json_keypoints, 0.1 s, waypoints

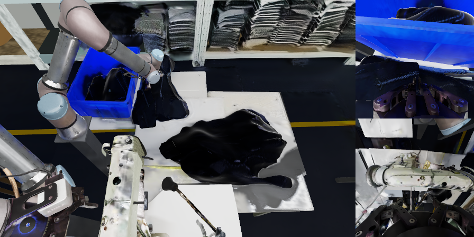R 376 -284 526, 50 0 -86, -2 100 -1, 88. L 363 621 -18, -35 -3 -94, -7 100 -1, 9. Camera 558 -310 989, 2 55 -84, 100 -3 0
{"right": {"points": [315.1, -283.7, 629.8, 376.5, -337.5, 526.8, 374.6, -230.0, 525.6]}, "left": {"points": [405.1, 624.6, 94.8, 362.3, 635.4, -17.7, 364.3, 606.6, -17.6]}}

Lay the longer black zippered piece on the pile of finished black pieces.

{"left": {"points": [404.6, 614.7, 174.8, 362.2, 621.0, 62.3, 363.7, 601.0, 62.4]}}
